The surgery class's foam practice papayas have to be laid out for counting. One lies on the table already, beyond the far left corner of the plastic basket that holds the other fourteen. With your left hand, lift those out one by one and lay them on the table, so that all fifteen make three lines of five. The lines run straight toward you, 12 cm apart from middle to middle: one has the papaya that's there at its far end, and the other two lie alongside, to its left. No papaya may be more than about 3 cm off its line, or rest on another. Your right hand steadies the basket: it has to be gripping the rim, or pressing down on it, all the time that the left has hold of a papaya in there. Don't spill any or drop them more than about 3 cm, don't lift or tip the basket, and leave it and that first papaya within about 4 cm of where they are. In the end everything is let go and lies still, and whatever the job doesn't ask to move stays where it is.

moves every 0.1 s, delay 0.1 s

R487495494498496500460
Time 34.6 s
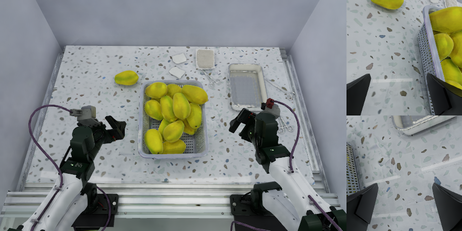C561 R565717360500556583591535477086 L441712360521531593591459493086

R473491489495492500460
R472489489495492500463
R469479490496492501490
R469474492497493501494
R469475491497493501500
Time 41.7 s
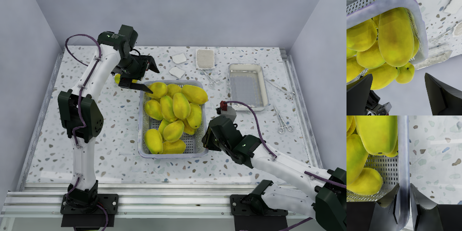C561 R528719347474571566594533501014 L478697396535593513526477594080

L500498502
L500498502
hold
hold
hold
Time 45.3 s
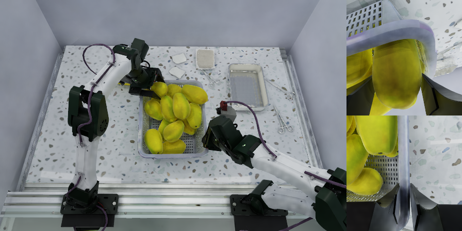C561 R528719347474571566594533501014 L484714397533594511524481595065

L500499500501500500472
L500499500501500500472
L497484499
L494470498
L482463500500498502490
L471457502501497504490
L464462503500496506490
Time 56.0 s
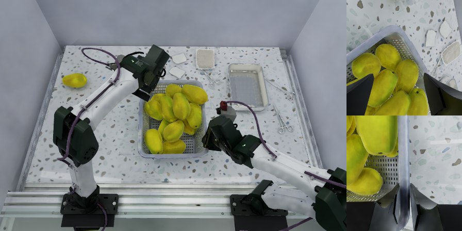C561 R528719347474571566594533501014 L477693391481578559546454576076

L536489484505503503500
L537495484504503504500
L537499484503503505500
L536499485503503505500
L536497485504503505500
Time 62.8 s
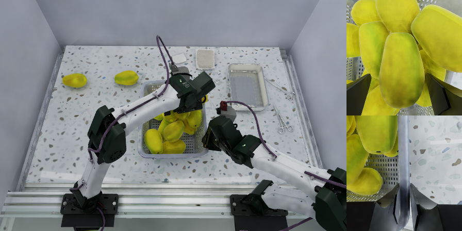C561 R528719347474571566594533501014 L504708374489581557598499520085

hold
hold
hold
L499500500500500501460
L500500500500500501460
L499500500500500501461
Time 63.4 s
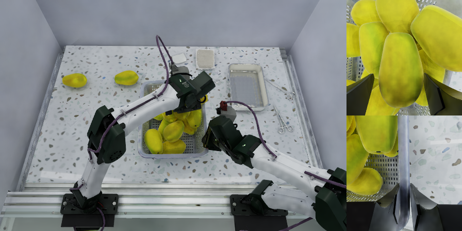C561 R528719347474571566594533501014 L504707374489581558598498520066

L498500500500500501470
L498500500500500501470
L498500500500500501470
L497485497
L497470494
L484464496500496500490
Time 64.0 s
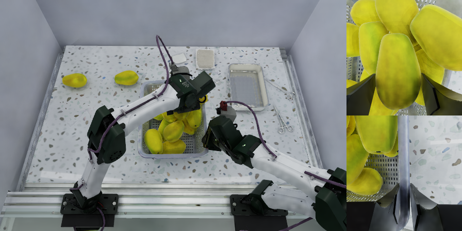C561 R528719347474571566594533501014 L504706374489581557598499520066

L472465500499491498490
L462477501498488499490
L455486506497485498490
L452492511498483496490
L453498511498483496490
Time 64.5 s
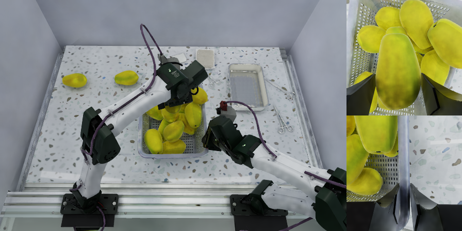C561 R528719347474571566594533501014 L494696374484582556596499528066

L453505509497483496490
L457507510497484495490
L459509509497484494490
L460508511499484494490
L461506513500484493490
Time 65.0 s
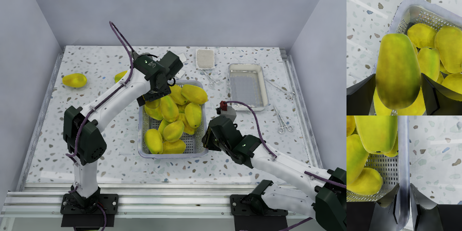C561 R528719347474571566594533501014 L473696378473584548587500548066

L464505514501484493490
L463506515502484493490
L462507516502483493490
L463509515502484494490
L463509516503484494490
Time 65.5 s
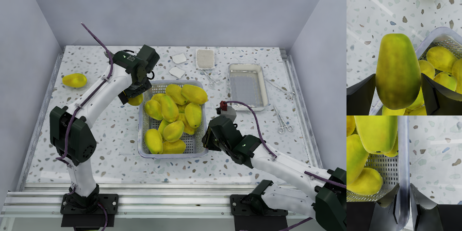C561 R528719347474571566594533501014 L457697382467584542578499563066

L463510516503484494490
L464511515503484495490
L463511517504484495490
L462513517505484495490
L462514516505484496490
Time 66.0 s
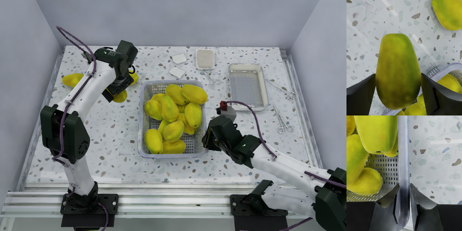C561 R528719347474571566594533501014 L439701386460585535563498578066

L461515517505484496490
L461515518506484497490
L463516518506484497490
L461520518506484498490
L460522519506484499490
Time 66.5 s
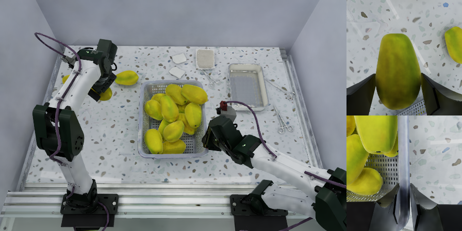C561 R528719347474571566594533501014 L424704390455584530547494588066

L459524519505484499490
L457527519504483500490
L456530520504483501490
L456531519504484501490
L456530520505484502490
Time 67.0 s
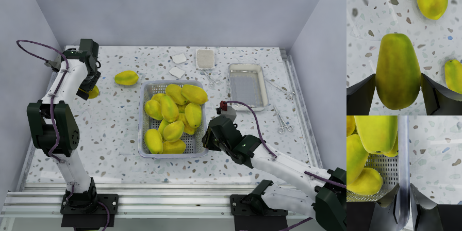C561 R528719347474571566594533501014 L410708394451583526532489594066

L454530519505483503490
L455531519505483503490
L457536520505483503490
L461536521506483503490
L466534521507485504490
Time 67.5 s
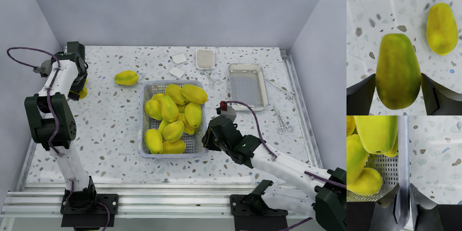C561 R528719347474571566594533501014 L394717398445581518514488598066

L474526519507488503490
L480523518507491503490
L484522516506492503490
L486524514505493503490
L487527511503493502490
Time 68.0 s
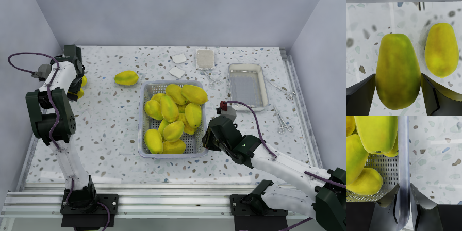C561 R528719347474571566594533501014 L389723402441579518506483598066

L488524508503494502490
L489523506502495502490
L490522505502495501490
L491525504501496501490
L492528503500496501490
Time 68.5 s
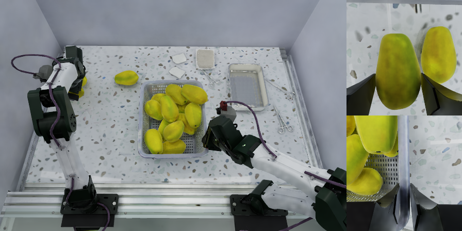C561 R528719347474571566594533501014 L388725404440578519505480598066

L492528502499496501490
L492525501499496501490
L492521501499496501490
L492518501500496501490
L492517501500496501490
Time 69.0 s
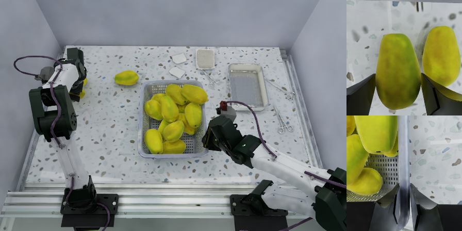C561 R528719347474571566594533501014 L388728405440578518504481598066

L492517501500496501490
L492517501500497501490
L493516500
L495511499
L498504499
hold
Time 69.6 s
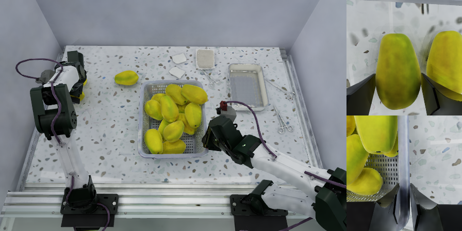C561 R528719347474571566594533501014 L386733405439578516502481598066

L501498501
L501498500
L501499499
L501499499
L501499499
L501499499
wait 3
L501498500500500500514
L501498500500500500513
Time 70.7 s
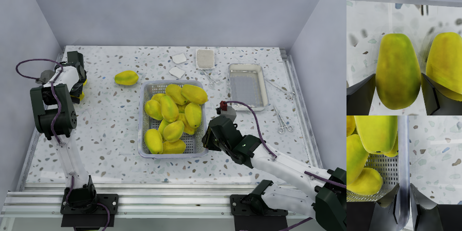C561 R528719347474571566594533501014 L386733405439578516501480598066

L501498500500500500512
hold
hold
hold
hold
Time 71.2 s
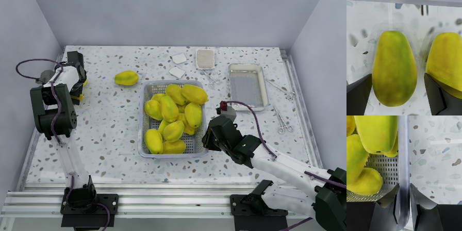C561 R528719347474571566594533501014 L386733405439578516501480598078

hold
hold
L502484497
L502470494
L516456492500503497500
L528443492501505495500
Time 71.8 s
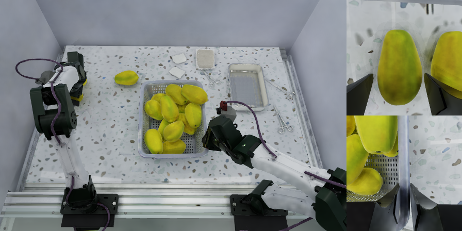C561 R528719347474571566594533501014 L386732403439578513501484599078

L540447494502507493500
L550459494501508490500
L550477492499508489500
L550487492497508488500
L550489492498507488500
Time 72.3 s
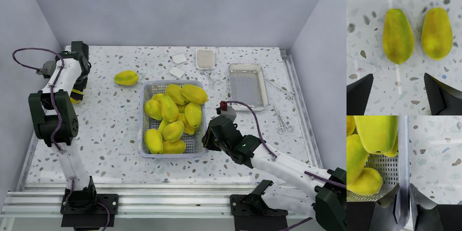C561 R528719347474571566594533501014 L400717400445582518510485598078

L548486494500507488500
L550482495501507488500
L551479496502507488500
L549480496502506488500
L551481495502507488500
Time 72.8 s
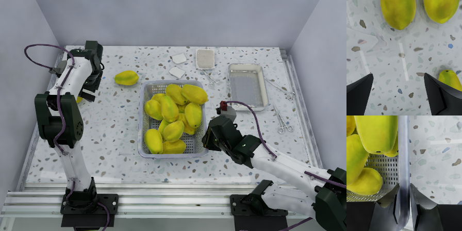C561 R528719347474571566594533501014 L416714397454587520518486597078

L551482494501507488500
L549483495501506488500
L550482495501507488500
L551482494501507488500
L549483493501507488500
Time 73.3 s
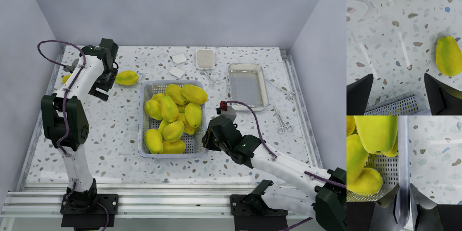C561 R528719347474571566594533501014 L433710395464590523526486595078

L551482493501507488500
L552482493502507487500
L549481493502506488500
L551482493501507488500
L551481492501507488500
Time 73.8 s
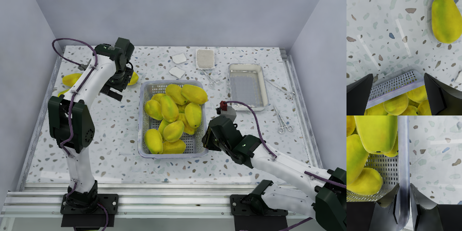C561 R528719347474571566594533501014 L450706393474593527534483592078

L549483493501507488500
L550487492500507488500
L551489492499508488500
L550489493499507489500
L552491493499508489500
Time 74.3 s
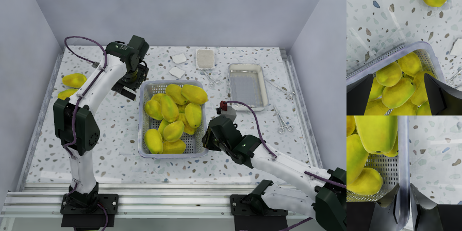C561 R528719347474571566594533501014 L464700391485593533541476588078

L552497492498508490500
L550501492497508491500
L551501493497508491500
L553499493497508490500
L550498494498508490500
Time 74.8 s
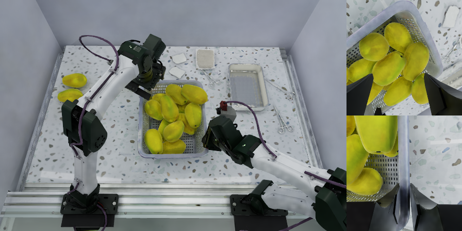C561 R528719347474571566594533501014 L483695388497593537548469582078

L551498492498508490500
L550498492498508491500
L549498493498508491500
L538501495497506493500
L532504494497505494500
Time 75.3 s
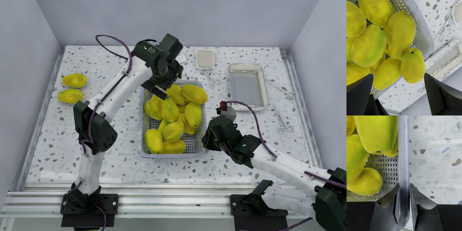C561 R528719347474571566594533501014 L499691386508592539553463576078

L528504495497504495500
L528504495497504495500
L526503497497504495500
L524505495497504495500
L522506494496504495500
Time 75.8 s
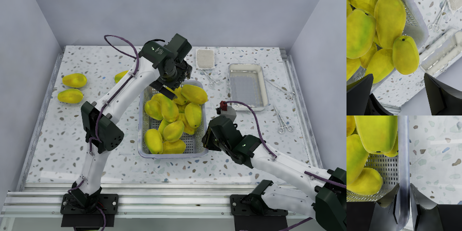C561 R528719347474571566594533501014 L505689385512591540555460574078

L520506495496503496500
L520505497497503495500
L521506497497503496500
L518507495496503496500
L516507497497503496500
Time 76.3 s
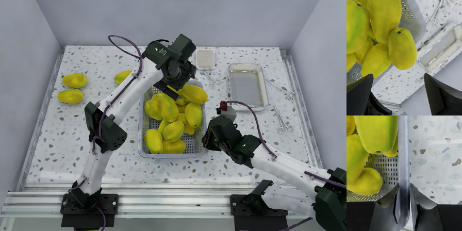C561 R528719347474571566594533501014 L509689385514590540555459573078

L513508497496503497500
L511508498496502497500
L511508498496502497500
L511508498496502497500
L509507498497502497500
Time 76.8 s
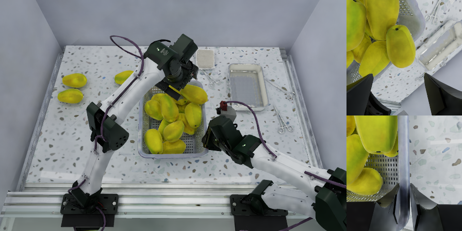C561 R528719347474571566594533501014 L510689384516591539556460573078

L507504498498501498500
L504500499
L503500500
hold
hold
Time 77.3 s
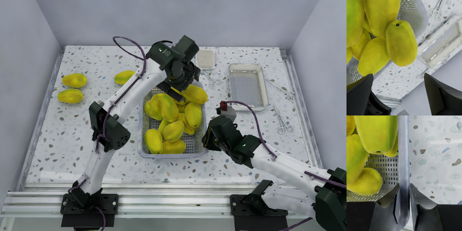C561 R528719347474571566594533501014 L512691383517592536556461573078

hold
hold
hold
hold
hold
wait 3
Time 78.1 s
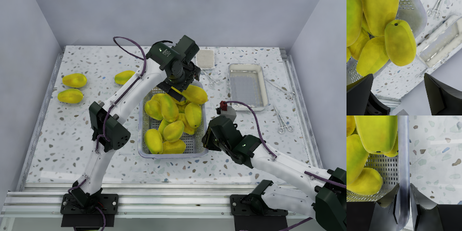C561 R528719347474571566594533501014 L512690384518591537556460573078

L501514506501499502506
L502527511502498503506
L503534514503498503505
L503532515503498502500
L505521516504499500500
L506514516505499499500
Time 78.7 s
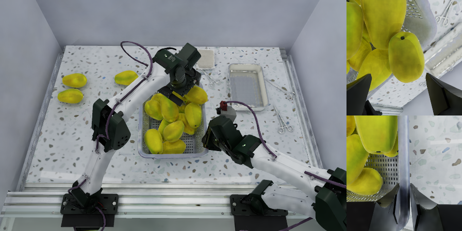C561 R528719347474571566594533501014 L514701386515592537556462573084

L504514514503499500500
L501516509
L500515508
L499513506
L498511506
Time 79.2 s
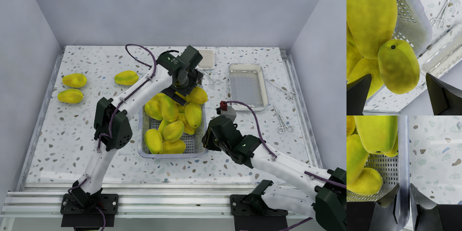C561 R528719347474571566594533501014 L516705389516591539555459573084

L498512505
L498513505
L497512504
L497510503
L496507502
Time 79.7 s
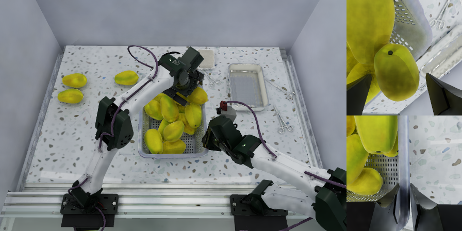C561 R528719347474571566594533501014 L517708390516591539555459572084

L496505502
L495505501
L495505501
L495505501
L496502501
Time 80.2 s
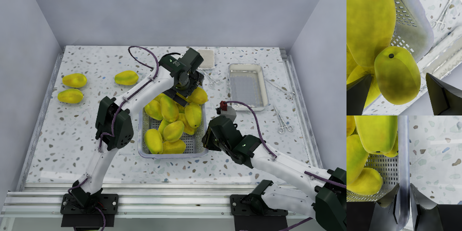C561 R528719347474571566594533501014 L517709391515591539555459573084

L497501500
L497501500
L498501500
L498501500
hold
hold
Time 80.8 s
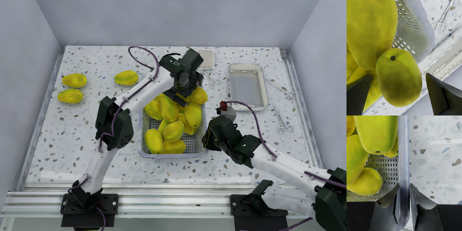C561 R528719347474571566594533501014 L516709391515591539555459573084

L499499500500500500460
L499499500500500500460
L499499500500500500462
L499499499500500500471
L499499499500500500471
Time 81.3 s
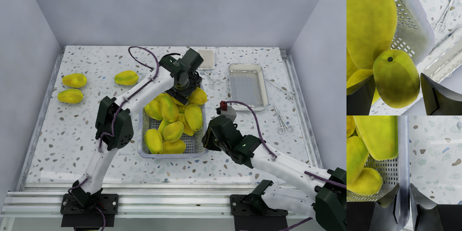C561 R528719347474571566594533501014 L517709391515591540555459573066

L499499499500500500471
L495484495
L492469491
L480461488500507505490
L469453486501514508490
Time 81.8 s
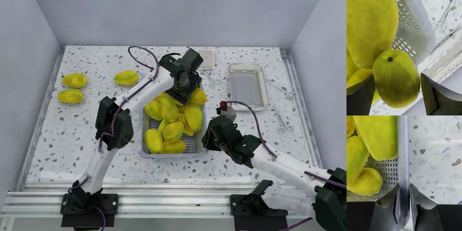C561 R528719347474571566594533501014 L516709390514591539556461573066

L459456489503520510490
L452461489503524511490
L450464489504526511490
L451469488504528511490
L453476487503529511490
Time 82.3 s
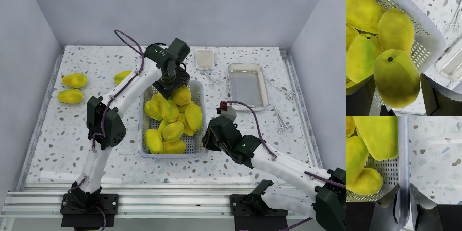C561 R528719347474571566594533501014 L497700388507593536577472557066

L455480488502530511490
L455481490502531511490
L455481491502531511490
L455480491502531510490
L455480490502531510490
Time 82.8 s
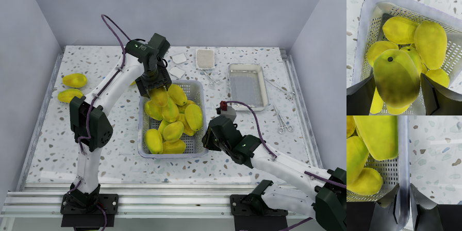C561 R528719347474571566594533501014 L478700387503595532595487530066

L456481490502531510490
L456481491502531510490
L456484492502531509490
L456486492502531509490
L456490493501531509490
